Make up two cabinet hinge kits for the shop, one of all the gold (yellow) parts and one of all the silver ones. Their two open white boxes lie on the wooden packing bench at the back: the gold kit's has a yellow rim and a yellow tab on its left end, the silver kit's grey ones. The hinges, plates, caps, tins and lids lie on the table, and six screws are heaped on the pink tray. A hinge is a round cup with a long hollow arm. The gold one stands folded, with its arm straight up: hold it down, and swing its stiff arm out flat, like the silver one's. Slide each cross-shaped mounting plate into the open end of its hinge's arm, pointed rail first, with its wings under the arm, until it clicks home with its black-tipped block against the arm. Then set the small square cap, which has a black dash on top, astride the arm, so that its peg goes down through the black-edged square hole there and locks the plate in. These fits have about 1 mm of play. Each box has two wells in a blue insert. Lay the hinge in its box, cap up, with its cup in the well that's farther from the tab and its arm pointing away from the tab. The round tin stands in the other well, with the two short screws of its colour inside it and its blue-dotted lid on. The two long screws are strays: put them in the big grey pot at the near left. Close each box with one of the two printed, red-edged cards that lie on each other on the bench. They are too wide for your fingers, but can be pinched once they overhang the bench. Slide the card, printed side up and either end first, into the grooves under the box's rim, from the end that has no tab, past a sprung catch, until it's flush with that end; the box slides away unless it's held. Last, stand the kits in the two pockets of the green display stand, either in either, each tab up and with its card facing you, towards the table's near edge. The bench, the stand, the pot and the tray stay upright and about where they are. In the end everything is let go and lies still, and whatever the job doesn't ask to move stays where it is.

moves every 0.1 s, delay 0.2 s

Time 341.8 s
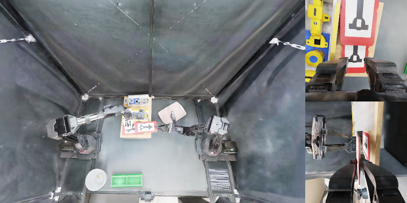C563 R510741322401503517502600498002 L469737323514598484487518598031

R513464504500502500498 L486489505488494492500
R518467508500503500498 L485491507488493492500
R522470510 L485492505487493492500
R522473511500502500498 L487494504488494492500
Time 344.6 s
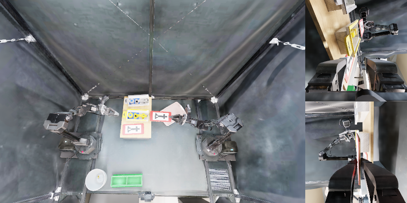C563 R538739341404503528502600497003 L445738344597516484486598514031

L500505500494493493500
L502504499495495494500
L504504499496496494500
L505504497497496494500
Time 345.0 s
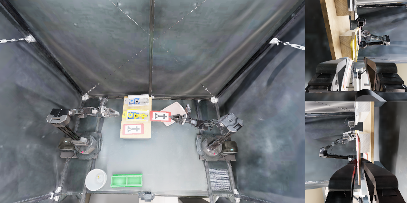C563 R537739341404503528502600497003 L445741346600507494493600504031

L505504495497497495500
L504501495498498496500
L502499495
L501499494
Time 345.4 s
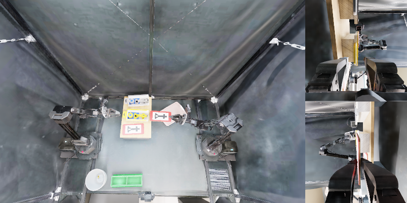C563 R537739341404503528502600497003 L446743347600503499497600500031

L501498494
L500499494
L500499495
L500500497
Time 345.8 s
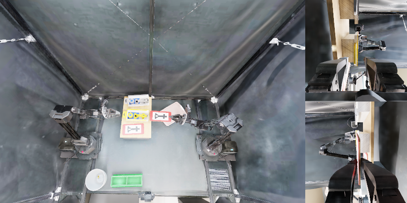C563 R537739341404503528502600497003 L447742347600501500499600500031

hold
hold
hold
hold
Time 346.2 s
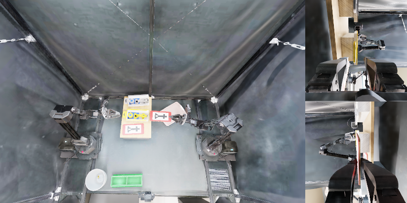C563 R537739341404503528502600497003 L447742346600500500500600500031

L508500499
L514500499
L514500499
L512500500
L510501502
L509501502
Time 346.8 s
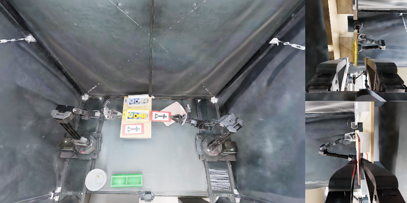C563 R537739341404503528502600497003 L451742345600500499500600499031

L509500501
L509500502500500501500
L509500502
L508500503
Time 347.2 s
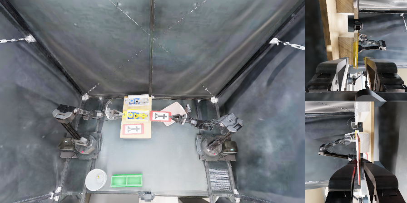C563 R537739341404503528502600497003 L454743345600500499500600499031

L505499504
L503498504
L501499505500499500469
L501498505500499500469
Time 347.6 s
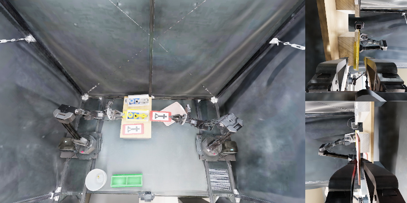C563 R537739341404503528502600497003 L456743344600501499499600499031

L501499504500500500484
L500498504
L500499503
L500499503
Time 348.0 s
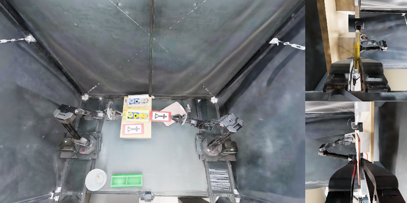C563 R537739341404503528502600497003 L456743345600501499499600498005

L500499502
hold
hold
hold
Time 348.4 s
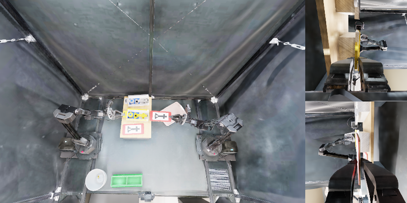C563 R537739341404503528502600497003 L456743345600501499499600499005

R498500501
R495501501
R494501503
R494502503
R494501504
R494501503
R494500501
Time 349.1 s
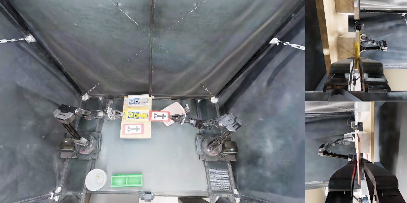C563 R535739341404503528502600497003 L457743345600501499499600499005

R494501501
R495502501500500499498
R497504501500500497498
R496503502
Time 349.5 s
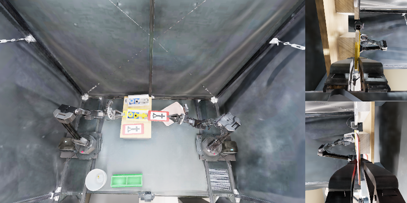C563 R533740342404503528502600497003 L457743345600501499499600499005

R494502502
R492501501
R492501500
R492501500
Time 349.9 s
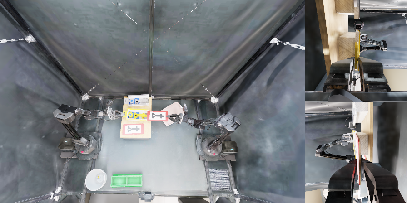C563 R532740342404505528504600497003 L457743345600501499499600499005

R492501500
R492501500
R492501500
R492501501
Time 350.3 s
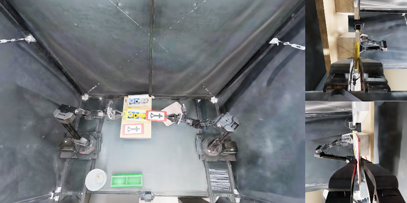C563 R529740342404505528504600497003 L457743345600501499499600499005

R492501501
R491501500500500501498
R492501500
R491501501
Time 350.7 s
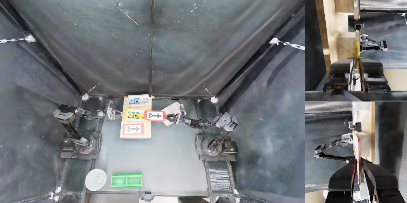C563 R526740342404505528504600497003 L457743345600501499499600499005

R491501500
R493501500
R493501500
R493501501
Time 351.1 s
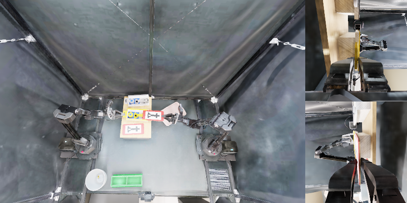C563 R523741343404504528503600496003 L457743345600501499499600498005

R492502500
R491501501
R491501501501500500498
R491501500
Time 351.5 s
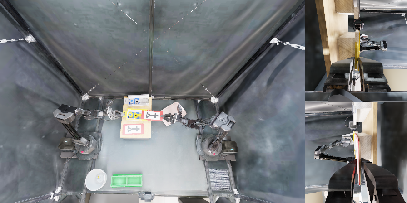C563 R521741343404504528503600496003 L457743345600501499499600498005

R494501501
R493500501
R493500501
R491500500
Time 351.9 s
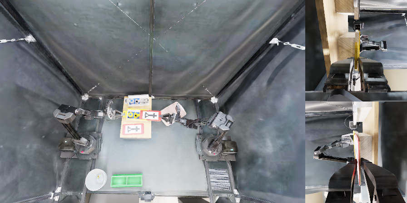C563 R518741343404503528502600497003 L457743345600501499499600498005

R491500501
R491501500
R491501500
R491500501
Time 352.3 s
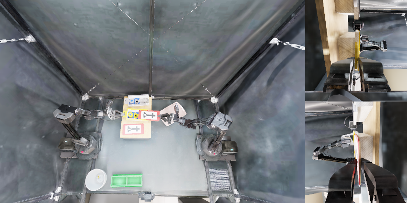C563 R515741343404503528502600497003 L457743345600501499499600498005

R493500501
R493500501
R492501501
R490500500501500501498
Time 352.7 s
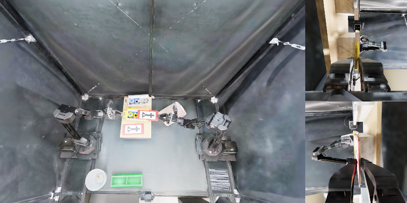C563 R513741343404503528503600497003 L456743346600501499499600498005

R490500499 L501500498
R489499498 L501500498
R490500498 L501500498
R489500498 L501500498
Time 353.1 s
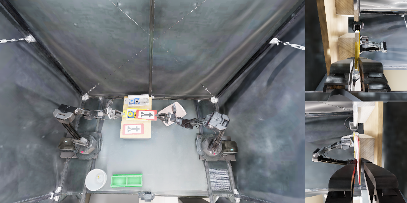C563 R510741344404502529501600497003 L456743346600501500499600498005

R490500497 L501500498
R490500496 L501500498
R490500497 L501500498
R490500497 L501500498
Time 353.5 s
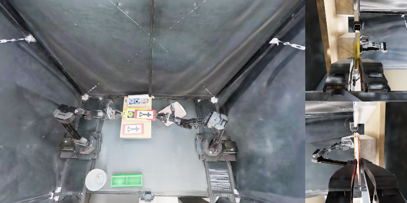C563 R508741345405502530501600497003 L456743346600501500499600498005

R489501496
R489501496
R489500496
R489500497
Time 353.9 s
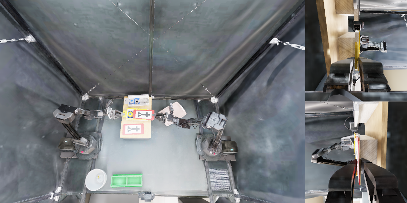C563 R505741345404502529501600497003 L456743346600501500499600499005

R491500498
R494500497
R497500497
R498501497
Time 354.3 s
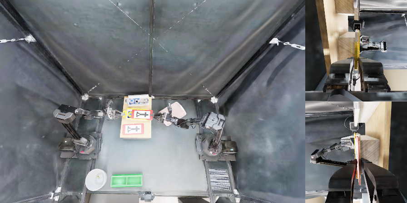C563 R502741345404502529501600497003 L456743345600501499499600499005

R498501497
R498500497
R498500497
R499500497
R499499497
R499500498
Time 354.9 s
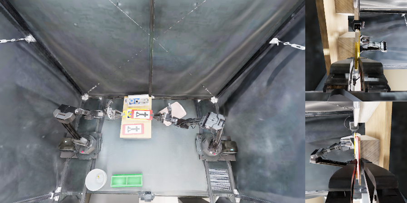C563 R502741345404502529501600497003 L456743345600501499499600499005

R499500498
R499499498
R499501498
R500501498500499500514
R499500498500499500512
R500500499500499500508
R503498506
R504498509
R504498509
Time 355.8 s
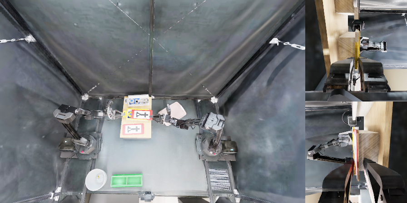C563 R500742341403503526503600498013 L457743345600501499499600499005

R503498506
R501498504
R506499501
R511499501
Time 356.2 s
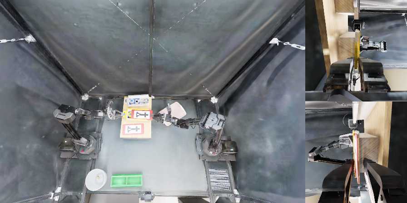C563 R501742343404503527502600498013 L457743345600501499499600499005

R514499500
R513499499
R511498498
R510498497
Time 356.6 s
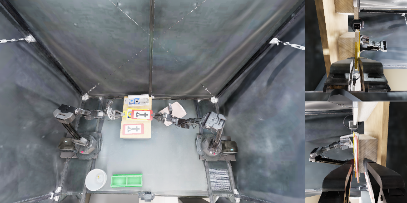C563 R504742344404502528502600498013 L457743345600501499499600499005

R511498498
R511498498
R509498498
R505499497
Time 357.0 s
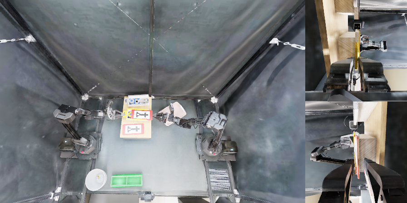C563 R506741344404502528501600498013 L457743345600501499499600499005

R503499497
R503500498
R503500498
R503500498
R502499498
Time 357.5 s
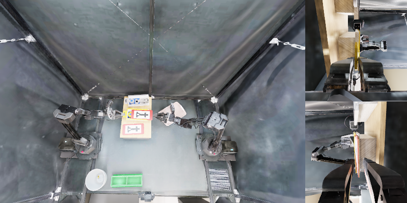C563 R508741344404502528501600498013 L457743345600501499499600499005

hold
hold
hold
hold
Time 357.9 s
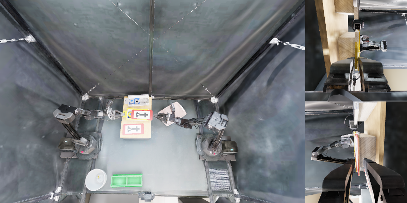C563 R508741343404502528502600498013 L457743345600501499499600499005

R500500500500500500486
R500500500500500500486
hold
hold
hold
